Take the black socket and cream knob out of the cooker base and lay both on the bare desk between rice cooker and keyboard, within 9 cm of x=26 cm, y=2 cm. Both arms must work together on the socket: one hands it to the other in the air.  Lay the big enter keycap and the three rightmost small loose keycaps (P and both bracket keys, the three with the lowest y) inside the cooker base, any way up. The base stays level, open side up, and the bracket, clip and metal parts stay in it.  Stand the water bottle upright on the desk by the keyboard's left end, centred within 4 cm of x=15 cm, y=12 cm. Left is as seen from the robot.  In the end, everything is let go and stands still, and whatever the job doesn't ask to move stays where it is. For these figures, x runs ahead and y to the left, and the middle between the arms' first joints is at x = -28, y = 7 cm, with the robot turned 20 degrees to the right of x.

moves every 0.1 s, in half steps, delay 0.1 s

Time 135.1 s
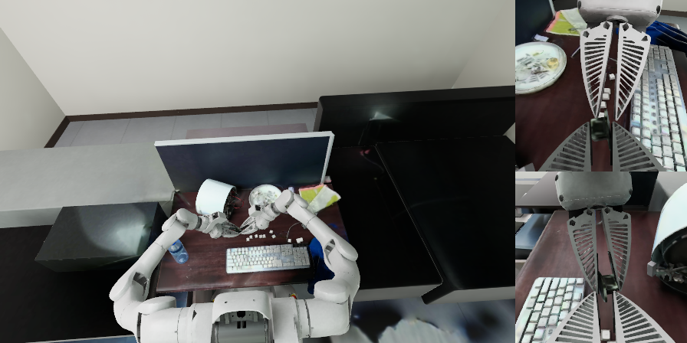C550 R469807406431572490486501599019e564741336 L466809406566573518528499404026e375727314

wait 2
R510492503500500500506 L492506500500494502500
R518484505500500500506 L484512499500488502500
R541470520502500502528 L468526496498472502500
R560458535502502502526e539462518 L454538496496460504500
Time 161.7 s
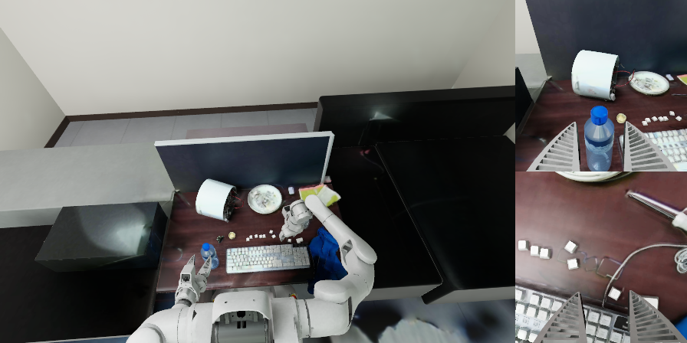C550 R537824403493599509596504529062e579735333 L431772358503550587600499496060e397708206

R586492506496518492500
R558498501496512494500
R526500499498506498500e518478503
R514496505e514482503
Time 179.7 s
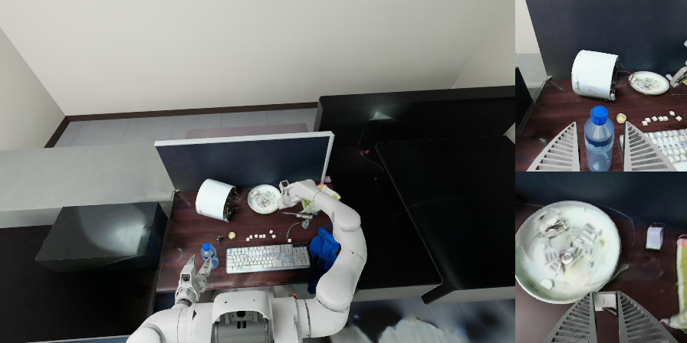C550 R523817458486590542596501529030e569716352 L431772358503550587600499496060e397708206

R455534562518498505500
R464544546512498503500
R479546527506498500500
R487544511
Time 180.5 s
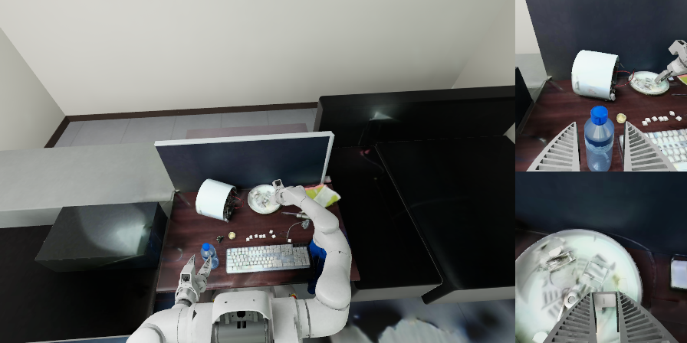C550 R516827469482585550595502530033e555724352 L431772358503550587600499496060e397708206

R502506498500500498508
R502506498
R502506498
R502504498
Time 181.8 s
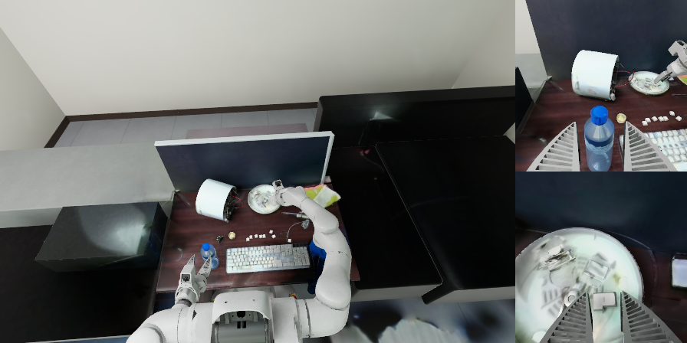C550 R516828469483585550595501530041e555724352 L431772358503550587600499496060e397708206

hold
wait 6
R500490498
R502480496
R509466478498492498500
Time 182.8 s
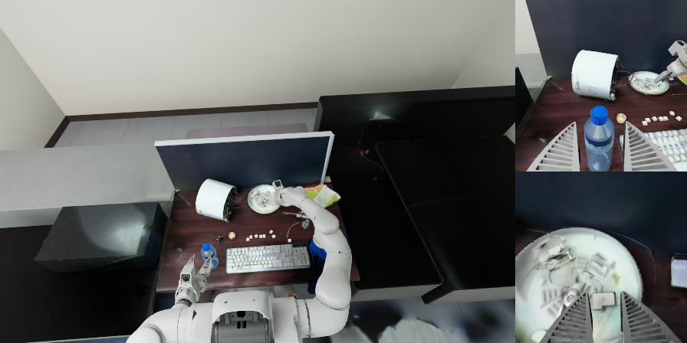C550 R516827468484585550595500531041e558723352 L431772358503550587600499496060e397708206

R514454465496486496500
R525460437491472489500
R533474414485460483500
R541486398483448479495
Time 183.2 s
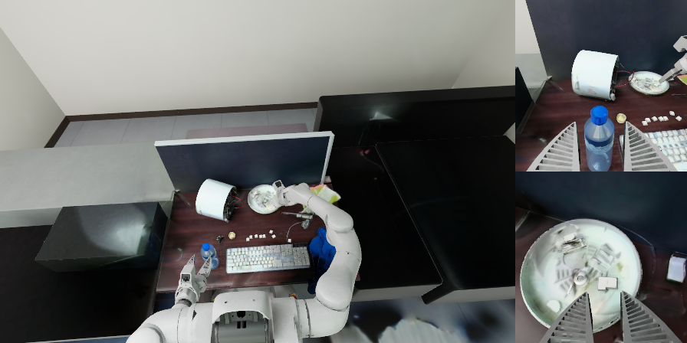C550 R519821455481589541587497549041e569717351 L431772358503550587600499496060e397708206

R542492390481442477495
R542496384479442475494e542462492
R538494388481442475500e534466492
R538502380479442477500
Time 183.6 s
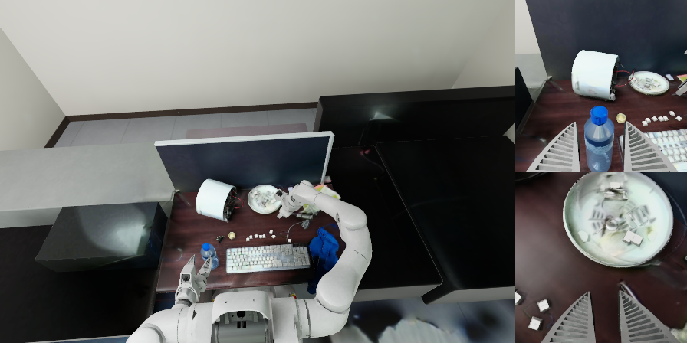C550 R526822432484597520558493581033e578708350 L431772358503550587600499496060e397708206

R538500380479440477500
R529492401483446479500
R520490415485452483500
R513492443491466489500e510482497
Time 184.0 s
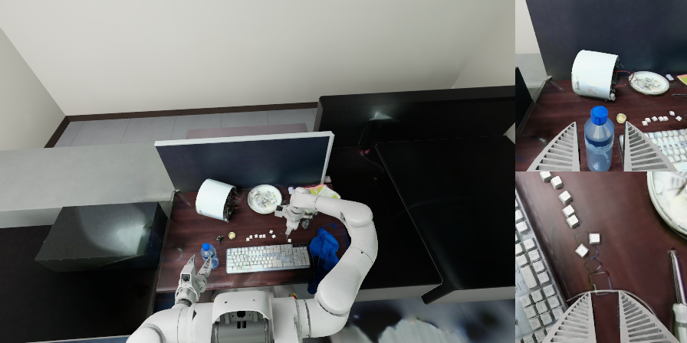C550 R534823409496600502522499597033e582702349 L431772358503550587600499496060e397708206

R504492464494478494500e506494496
R503498480496492498500
R505502488
R506502496
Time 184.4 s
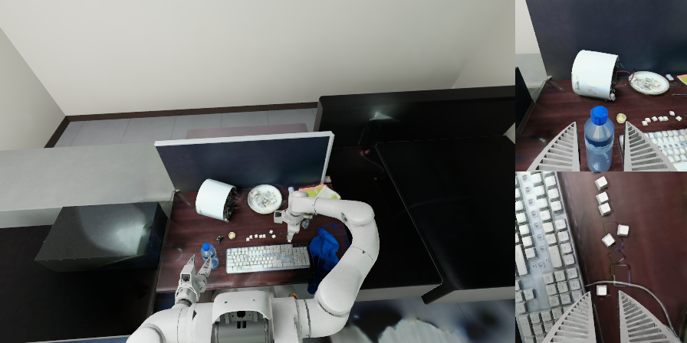C550 R534822405498600499513501599033e583700349 L431772358503550587600499496060e397708206

R506502496
R504502496
R504502496
R504502496
R504502496
R504502496
R504500496
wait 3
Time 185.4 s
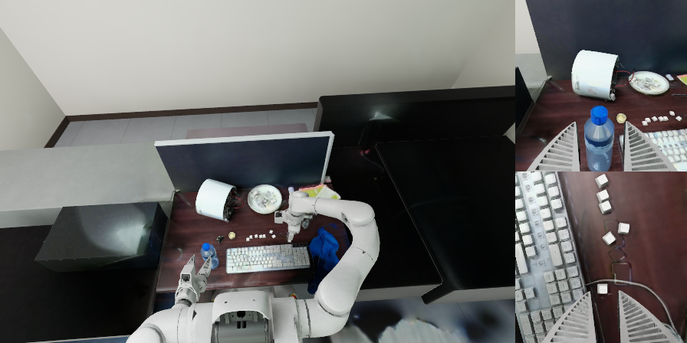C550 R535822405498600499513501599033e583701349 L431772358503550587600499496060e397708206

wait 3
R502512498500502498495
R504526496500506498495
R500538494500504500494
R494542494
R492538496
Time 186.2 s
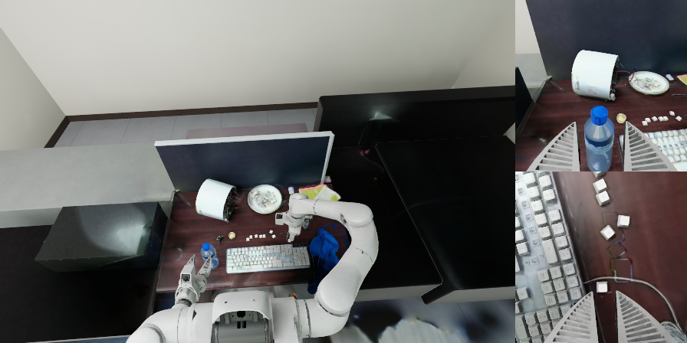C550 R536828404499600500516501599024e583703349 L431772358503550587600499496060e397708206

R490532499
R492522502
R492516502
R492510504
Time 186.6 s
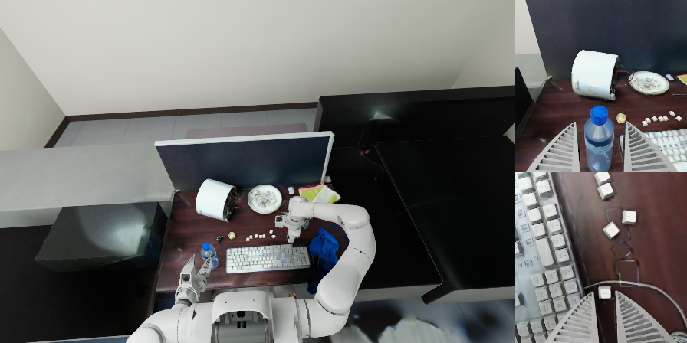C550 R536833404499600499516501599024e581706349 L431772358503550587600499496060e397708206

R492506504
R492502504
R492502504
R492500504
R494500504
R494500504
R494500504
R494500504
R494500504
R494500502
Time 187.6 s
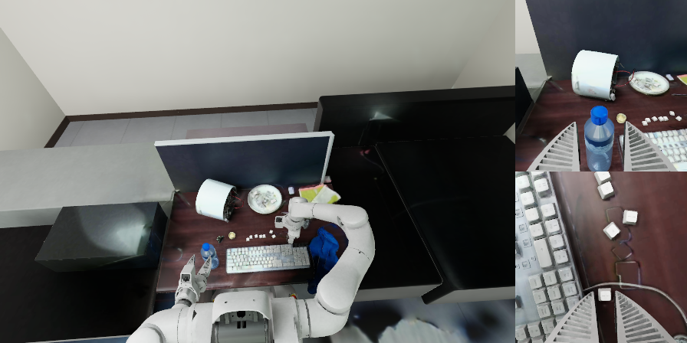C550 R536834404499600499516501599024e581706349 L431772358503550587600499496060e397708206

hold
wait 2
R498502500500500500495
R496502500500500500495
R498502500500500500491
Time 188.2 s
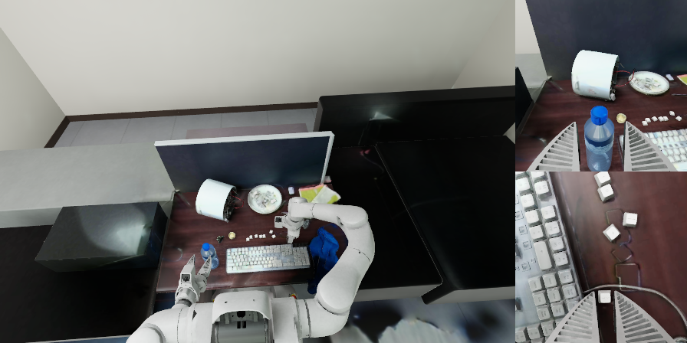C550 R535834404499600499515501599019e581707349 L431772358503550587600499496060e397708206

R500500500500500500491
R502500500500502500493
R502500500500502500494
R502500500500500500495
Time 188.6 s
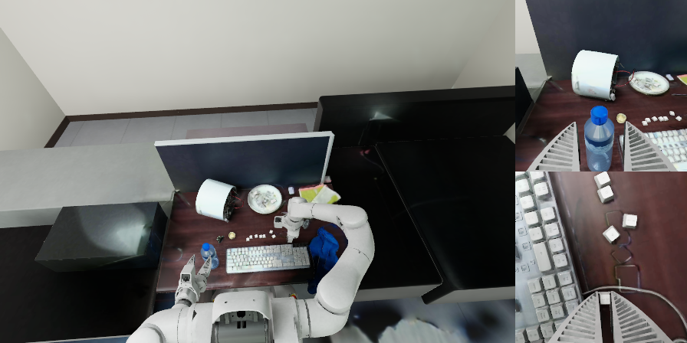C550 R535834404498600500515500599013e581707349 L431772358503550587600499496060e397708206

R502500498498500500495
R502492498498500500506
R502484500
R497468514502506502500
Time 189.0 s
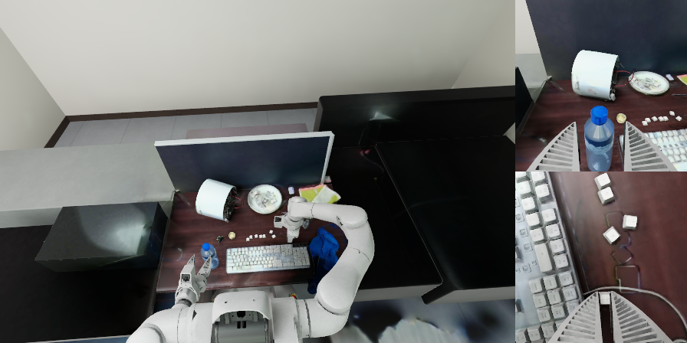C550 R534833404498600499515501599013e581706349 L431772358503550587600499496060e397708206

R495460528504512504500
R479456555507522512500
R470460575509530516500
R467472592511538521500
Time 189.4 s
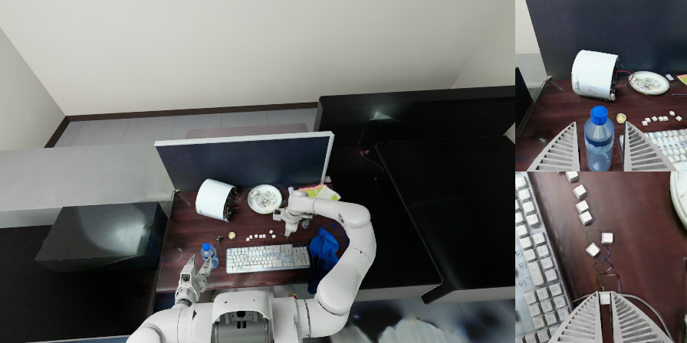C550 R529824415491599505528497596013e580706350 L431772358503550587600499496060e397708206

R461482596511540523500
R459486598513540523500e468546502
R455488598513540523500e460550504
R457504588509542524500
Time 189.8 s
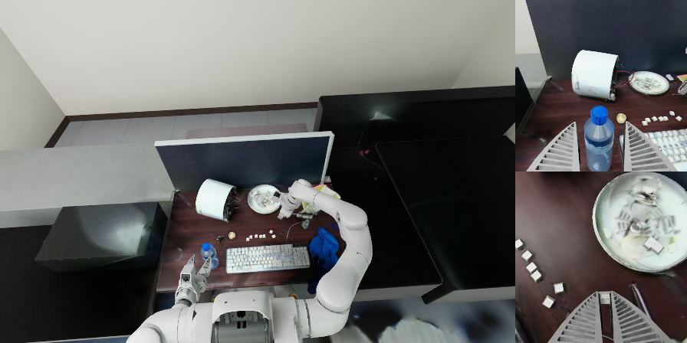C550 R520817439478595521554494584013e574712351 L431772358503550587600499496060e397708206

R455508592509542524500
R453518588509538522500
R456530578509532520500
R465546550505522514500
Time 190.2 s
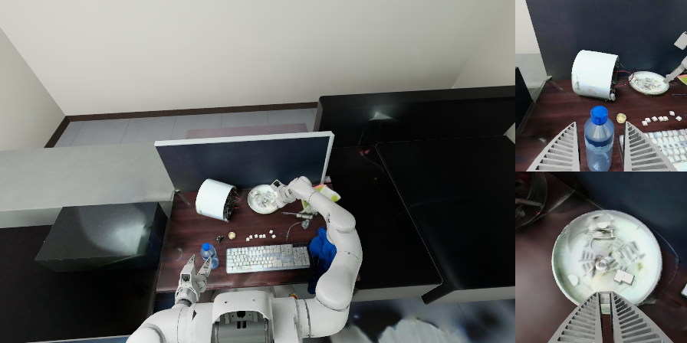C550 R513819458471589536575498566013e563719352 L431772358503550587600499496060e397708206

R474554531503514510500
R481548511500506506500
R488540501
R496526500
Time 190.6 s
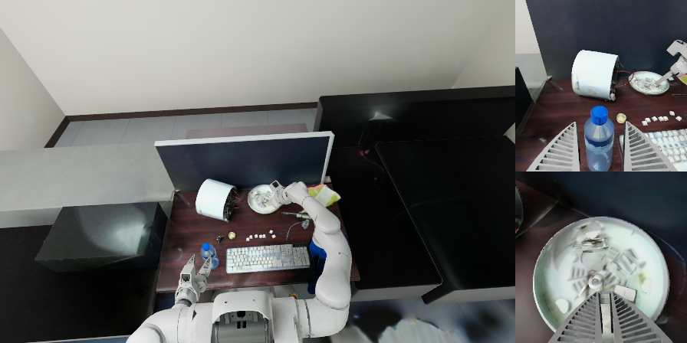C550 R510828462469587538579501561013e553725352 L431772358503550587600499496060e397708206

R496518498
R498508498500500498514
R500506496500498498512
R502504496500498500508
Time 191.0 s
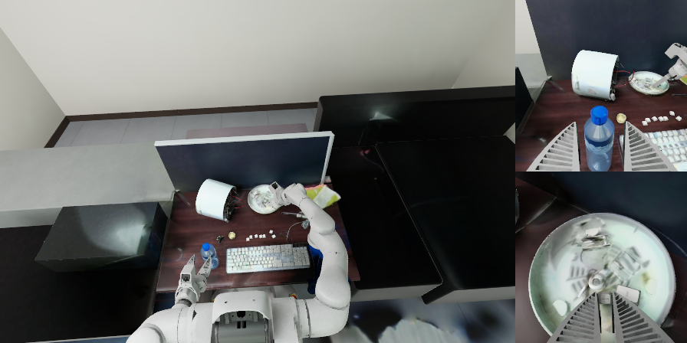C550 R509830462469587539579501561024e550726352 L431772358503550587600499496060e397708206

R504504496
R504502498
hold
hold
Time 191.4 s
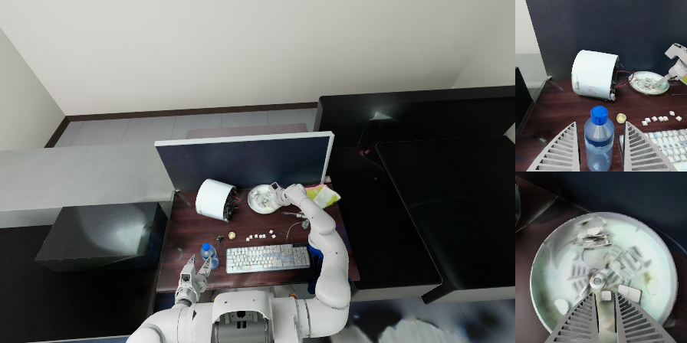C550 R509830462469587538579501562024e551725352 L431772358503550587600499496060e397708206

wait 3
R502490498
R502480496
R505460486498502500500
R505446478496504498500
R509450450490506493505
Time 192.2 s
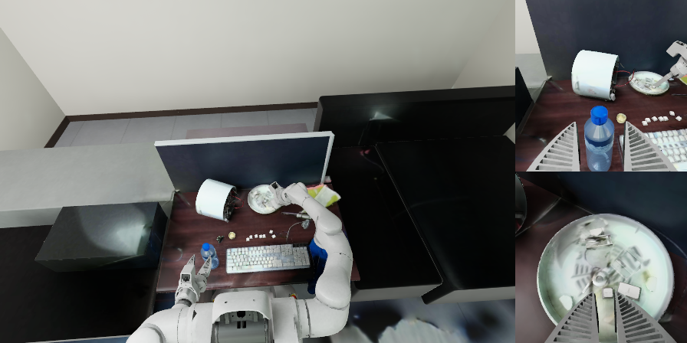C550 R510824459471588538579500561024e558724351 L431772358503550587600499496060e397708206

R508462424486506491505
R509482396481506487505
R510502378477508485500
R507514366473508485505
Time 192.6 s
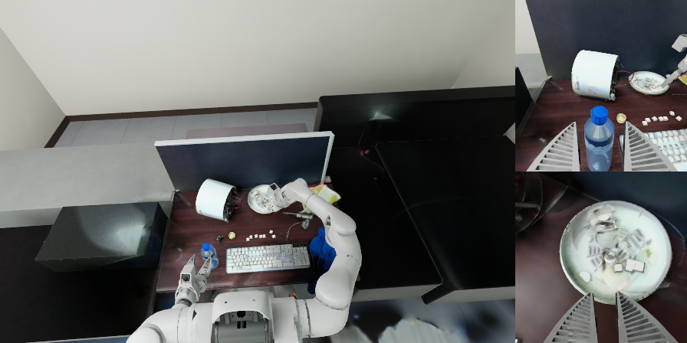C550 R511819441480594529583501556029e565722350 L431772358503550587600499496060e397708206

R507516362473508485500
R506514376475506485500
R506516390479506487500
R498510424486504491500
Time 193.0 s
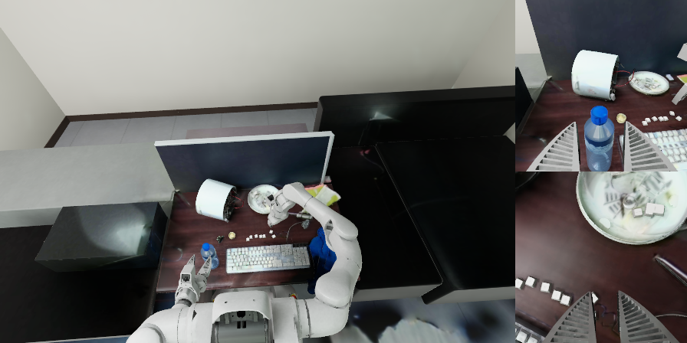C550 R513821417491599513586501550032e565725348 L431772358503550587600499496060e397708206

R499506450490502493500
R497502476494500498500e506488504
R497502490e508486506
R496490508
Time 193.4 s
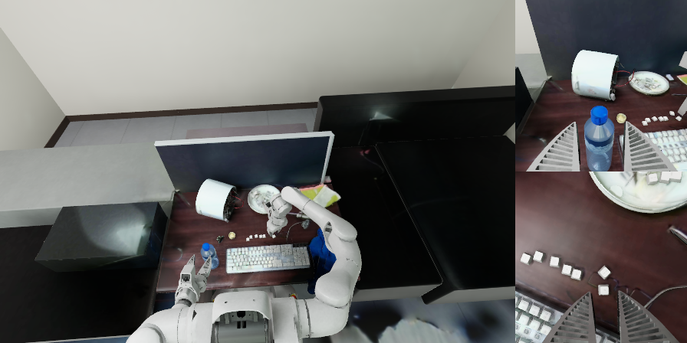C550 R514823410495599509587500550032e565727348 L431772358503550587600499496060e397708206

R496492504
R496496498
R496498498
R496498498
R496498498
R496498498
R496498498
R496498498
R496498498
R496498500
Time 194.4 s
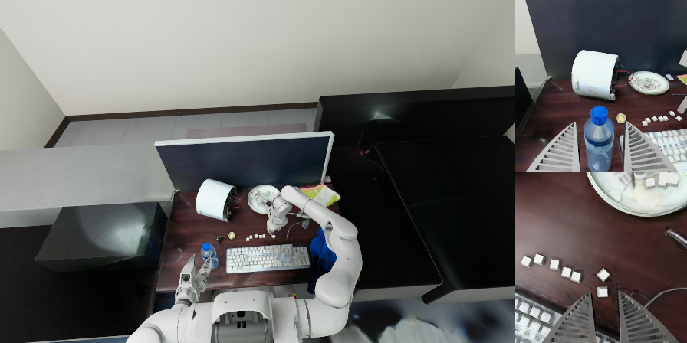C550 R513823411494599509587501550032e566725348 L431772358503550587600499496060e397708206

hold
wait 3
R498512498500500500496
R498524498
R502538498
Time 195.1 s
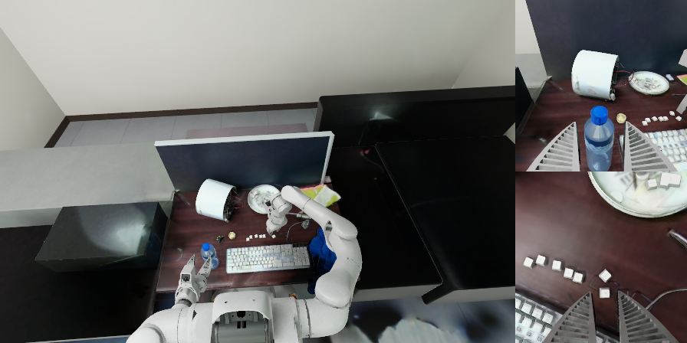C550 R513824411494599509587501550028e566726348 L431772358503550587600499496060e397708206

R502544498e504496500
R502540496e508490502
R503518516
R505512514
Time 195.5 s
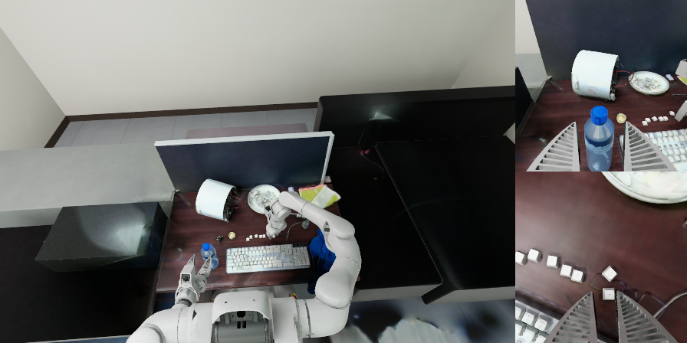C550 R513831410494599509587501550028e565726348 L431772358503550587600499496060e397708206

R504514504
R502510500
R502510500e508488504
R504506500e508486504
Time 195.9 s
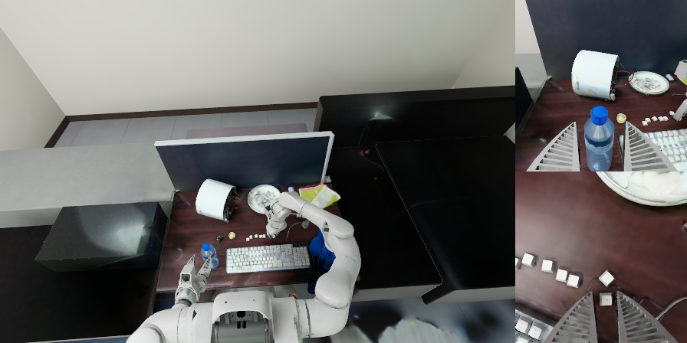C550 R513833410494599509587501550028e565726348 L431772358503550587600499496060e397708206

R499492510
R500496504
hold
hold
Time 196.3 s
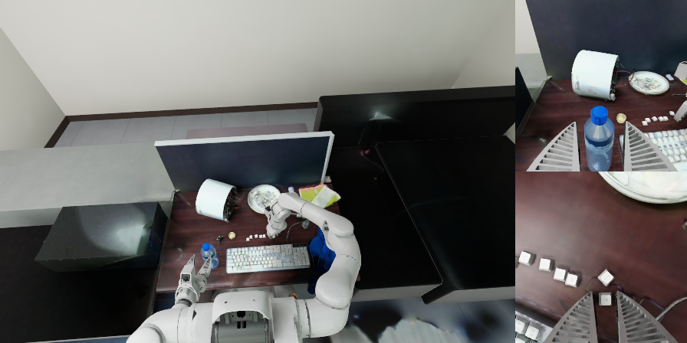C550 R513834411494599509587501550028e566724349 L431772358503550587600499496061e397708206

R500498504500500500495
R498500504500500500495
R498500502500500500491
R500500500500500500491
R500500500500500500491
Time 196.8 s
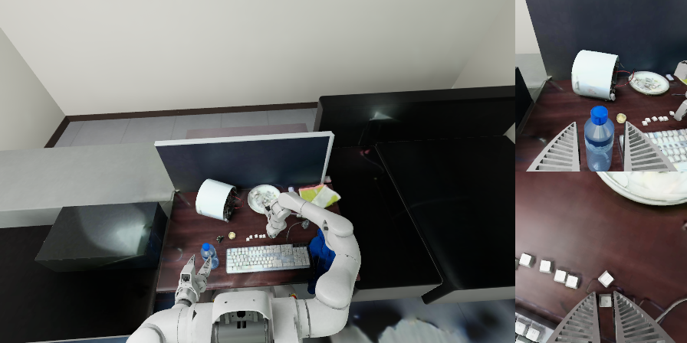C550 R513833411494599509587501550017e565724349 L431772358503550587600499496061e397708206

R500500500500500500494
R500500500500500500494
R500500500500500500495
R500500500500500500495
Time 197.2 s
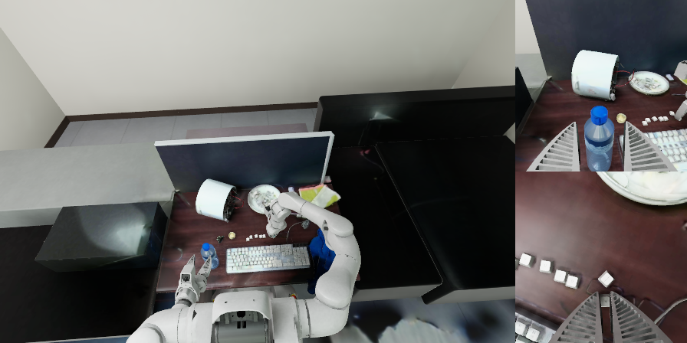C550 R513833411494599509587501550012e565724349 L431772358503550587600499496061e397708206

R500490502500500500506
R500482502
R497464520504498502500e514474509
R496454538508498504500e515466511
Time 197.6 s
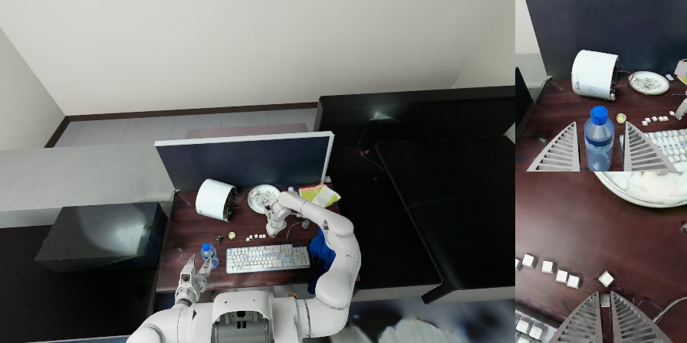C550 R512831411494599509587501550012e566723349 L431772358503550587600499496061e397708206

R490446576516500509500
R485446597519502511500
R484458621523502511500
R481468633523500511500
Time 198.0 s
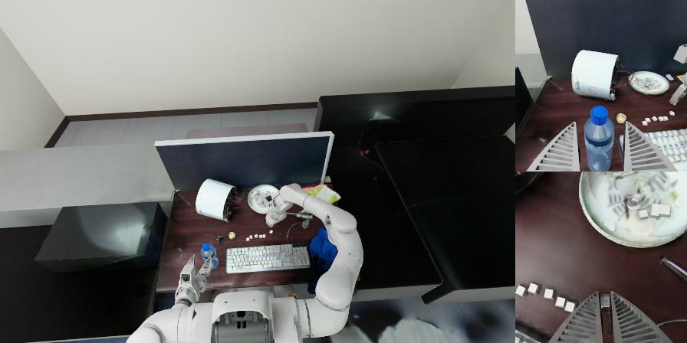C550 R510821429486597521587501550012e565718352 L431772358503550587600499496061e397708206

R477488627521500511500
R478504617518500509500
R482526585512500505500
R483538561508498502500
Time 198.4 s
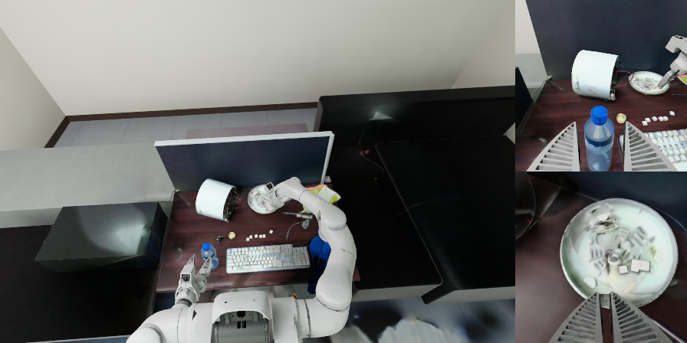C550 R506822452480592533587501549012e556718355 L431772358503550587600499496061e397708206

R488546529
R493546510
R498532500
R498520498
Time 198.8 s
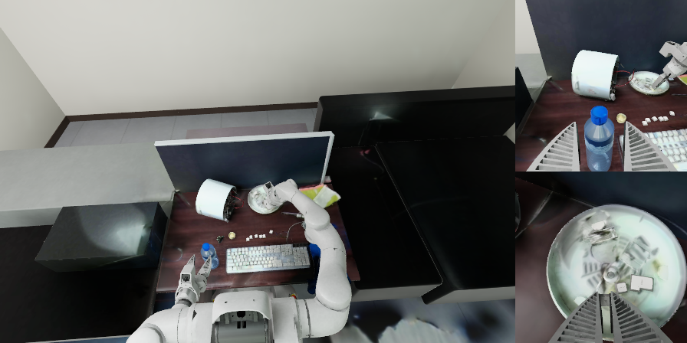C550 R505829456479592534587501550012e547720355 L431772358503550587600499496061e397708206

R500510498500500500514
R502508496500500500513
R502506498500500498509
hold
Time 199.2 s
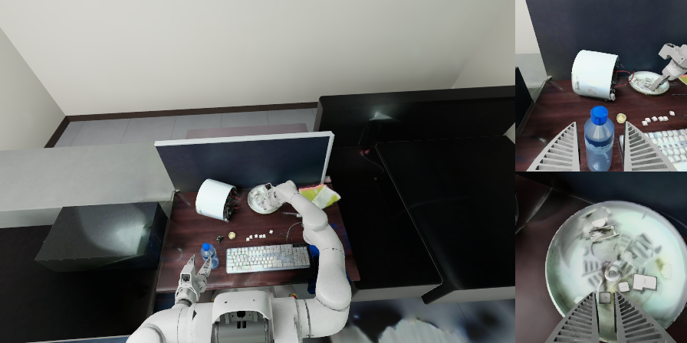C550 R505830456479592534587501550024e545721355 L431772358503550587600499496061e397708206

hold
hold
R502502498
R502502498
hold
R502502498
R502502498
R502502498
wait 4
R504488498
R504476496
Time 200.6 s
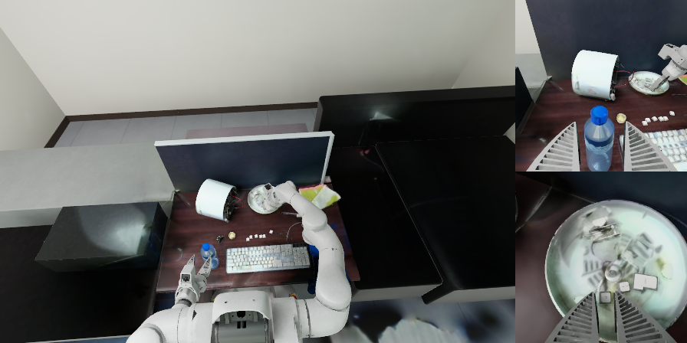C550 R505830456480592534586500550024e547721355 L431772358503550587600499496061e397708206

R503456484498494500500
R504444470496486496500
R509450444491470489507
R512464423485456483507
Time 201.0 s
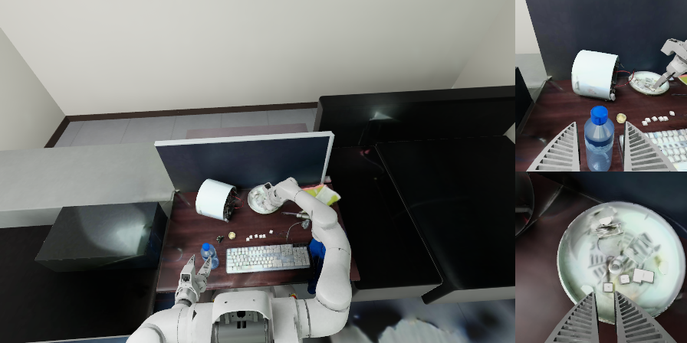C550 R505823448480594528580499560026e554716356 L431772358503550587600499496061e397708206

R517482405481444477507
R511492394479436473500
R507496402481440475500
R498494416485446479500e493472510
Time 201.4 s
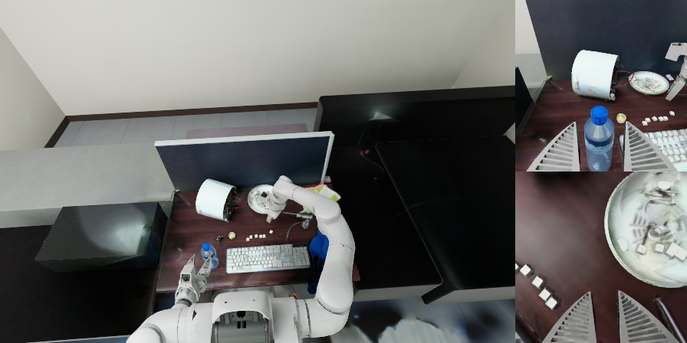C550 R510823426491599507549499587032e558708358 L431772358503550587600499496061e397708206

R497494444489460487500e494484506
R498500456490476491500
R497498484498488496500
R494496498
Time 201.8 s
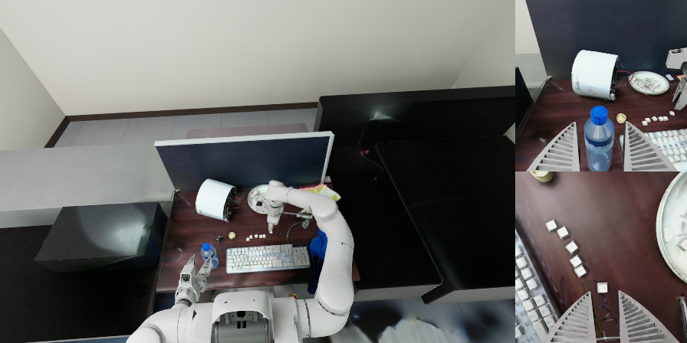C550 R510823417497600500531501595032e557705359 L431772358503550587600499496061e397708206

R498496504
R502498504
R502498504
hold
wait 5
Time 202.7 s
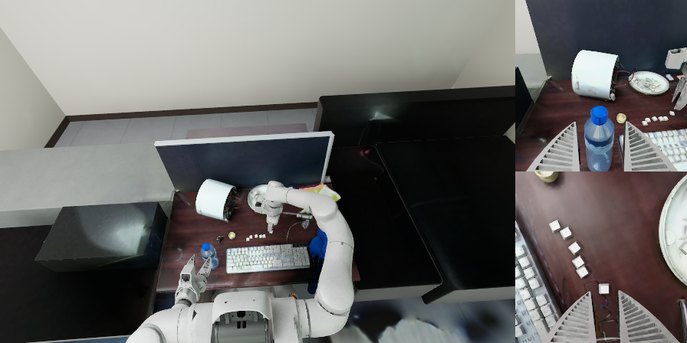C550 R510823418497600500530501595032e557704359 L431772358503550587600499496061e397708206

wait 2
R500512500500500500496
R502526500500498500500
R500540496
R498544492
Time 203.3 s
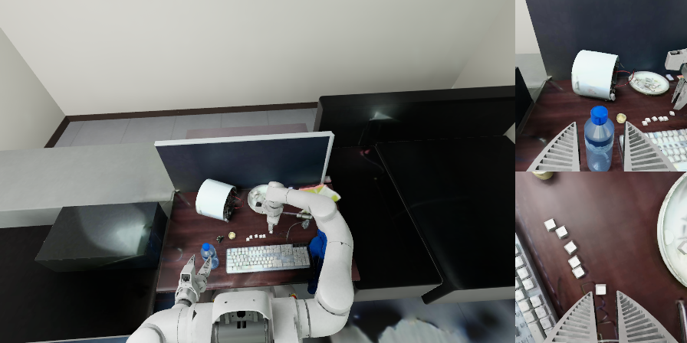C550 R510826419497600501530500596028e556706359 L431772358503550587600499496061e397708206

R496540492
R498534494
R498524494
R496518494
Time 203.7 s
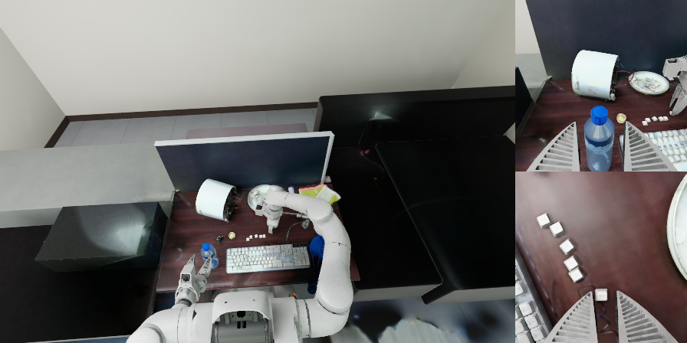C550 R510832418497600500529500596028e555710358 L431772358503550587600499496061e397708206

R498514496
R498510496
R498508494
R498506496
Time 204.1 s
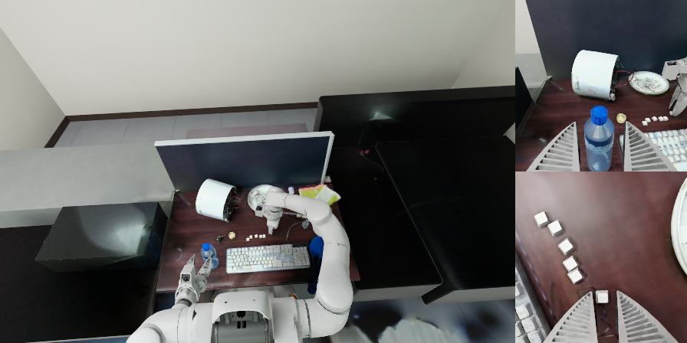C550 R510833418497600500529500596028e554711358 L431772358503550587600499496061e397708206

R498504496
R498504496
R498504494
R498504494
R498504496
R498504496
R498504496
R498504494
R498504494
R498504496
R500504496
R500504496
R498504494
R498504494
R498504494
R500504496
R500504496
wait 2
R500502498498500500495
R500502498498500500495
R498502500500500500495
hold
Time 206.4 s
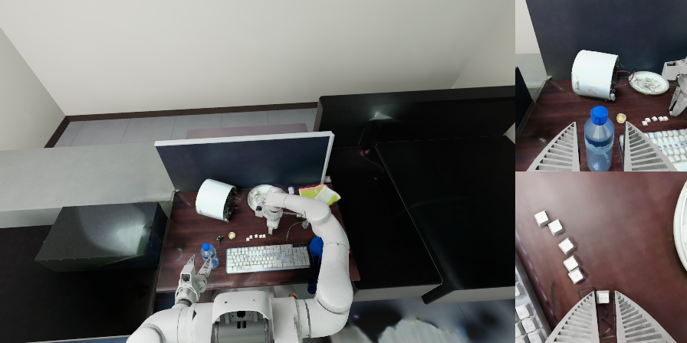C550 R510834418497600500529501596022e554711358 L431772358503550587600499496061e397708206

hold
hold
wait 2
R498498498500500500495
R498498498500500500495
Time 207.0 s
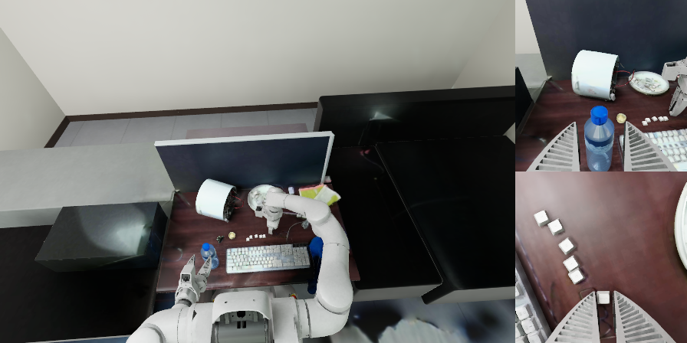C550 R510834418498600500529501596020e554711358 L431772358503550587600499496061e397708206

R500498500500500500492
R500498502500500500493
R500498502500500500494
R500498502500500500495
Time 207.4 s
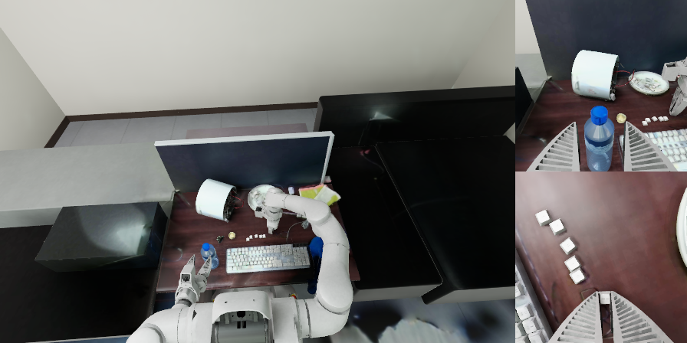C550 R510834418498600500529501596013e554711358 L431772358503550587600499496061e397708206

R500498502500500500495
R500488502500500500506
R500480502
R501464518504508506500
